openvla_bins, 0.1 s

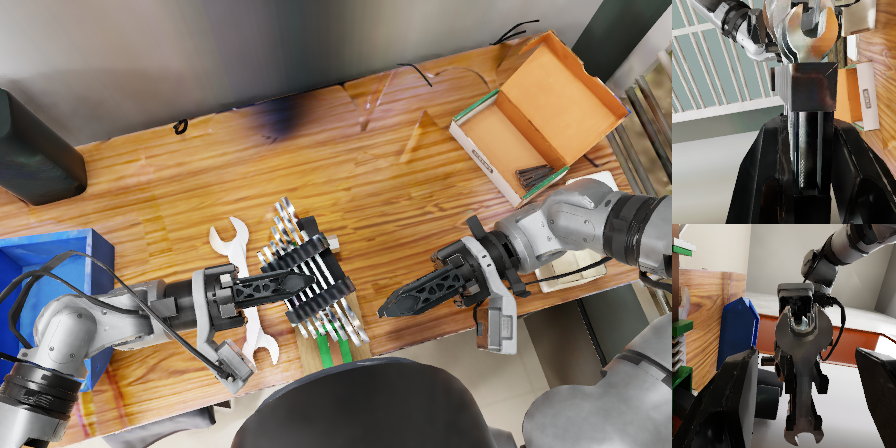R 55 84 544, -89 44 -10, 3 -17 -99, 53. L -32 57 545, 98 -19 9, -6 15 99, 19. Camera 698, 0 -31 -95

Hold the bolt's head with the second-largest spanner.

126 129 128 128 127 127 172 128 128 128 128 128 128 0
